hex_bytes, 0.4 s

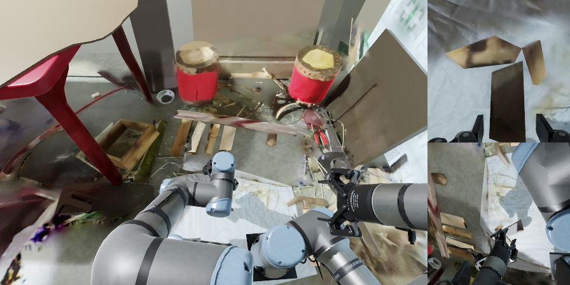R 259 573 194, -32 88 35, -14 32 -94, 88. L 13 948 338, -2 100 -2, 88 2 48, 59. Camera 1006, -2 84 55, 100 2 0

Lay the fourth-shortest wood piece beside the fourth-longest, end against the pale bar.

8008008008008008000008038008E47CA803817531
